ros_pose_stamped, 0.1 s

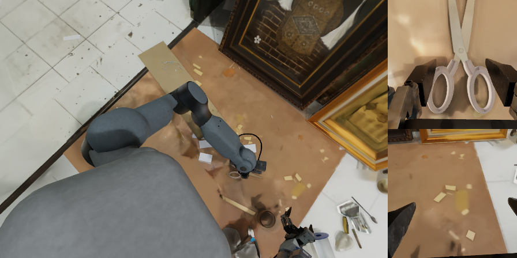R 433 -332 240, 81 21 -55, 25 -97 0, 101. L 401 -62 48, 17 -18 -97, -70 -71 1, 56. Camera 108 11 1199, 15 23 -96, 84 -55 0
right_pose: {position: {x: 0.4335, y: -0.3320, z: 0.2397}, orientation: {x: -0.872, y: -0.110, z: -0.473, w: 0.058}}
right_gripper: {position: 0.1014}
left_pose: {position: {x: 0.4005, y: -0.0623, z: 0.0477}, orientation: {x: 0.918, y: -0.376, z: 0.114, w: 0.052}}
left_gripper: {position: 0.0557}

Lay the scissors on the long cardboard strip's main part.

left_pose: {position: {x: 0.4007, y: -0.0584, z: 0.0417}, orientation: {x: 0.917, y: -0.381, z: 0.110, w: 0.047}}
left_gripper: {position: 0.0558}
